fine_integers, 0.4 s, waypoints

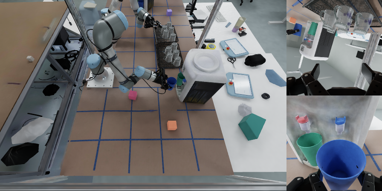R 647 -546 140, 85 -3 -53, -4 -100 0, 69. L 583 102 212, 64 -74 -18, 69 67 -29, 87. Camera 432 -1123 1004, -2 48 -88, 100 0 -2
64665,-54621,14002,27331,-597,15118,6886,58283,10185,21187,5020,17640,-8351,8712

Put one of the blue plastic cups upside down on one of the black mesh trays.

62459,-54372,16979,27329,-602,15103,2908,56587,8188,23701,2423,16713,-11062,8760
